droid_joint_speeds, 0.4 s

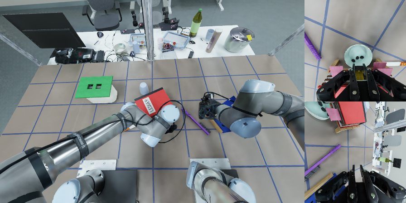R joints 68 -98 118 30 73 72, 449 -326 210, 67 3 -74, 74 3 67, 21. L joints -132 -110 -109 -45 103 116, 384 -61 92, 22 10 -97, -41 91 0, 31. Camera 181 -34 810, 42 3 -91, -2 -100 -5

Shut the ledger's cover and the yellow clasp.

[0.00, 0.00, 0.00, 0.00, 0.00, 0.00, 0.75, 0.00, 0.00, -0.01, 0.01, 0.01, 0.00, 0.48]
